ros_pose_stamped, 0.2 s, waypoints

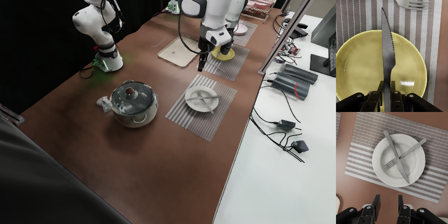R 661 -494 264, -4 5 -100, 26 -96 -6, 32. L 646 47 56, 0 0 -100, -100 0 0, 14. Camera 825 -1094 762, -28 47 -84, 86 52 0
right_pose: {position: {x: 0.6608, y: -0.4941, z: 0.2639}, orientation: {x: -0.991, y: -0.130, z: 0.015, w: 0.027}}
right_gripper: {position: 0.0319}
left_pose: {position: {x: 0.6456, y: 0.0469, z: 0.0564}, orientation: {x: 0.707, y: -0.707, z: 0.002, w: 0.001}}
left_gripper: {position: 0.0141}

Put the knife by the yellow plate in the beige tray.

right_pose: {position: {x: 0.6757, y: -0.4941, z: 0.2449}, orientation: {x: -0.986, y: -0.164, z: 0.016, w: 0.017}}
right_gripper: {position: 0.0324}
left_pose: {position: {x: 0.6423, y: 0.0500, z: 0.1101}, orientation: {x: 0.708, y: -0.706, z: -0.002, w: -0.003}}
left_gripper: {position: 0.0000}
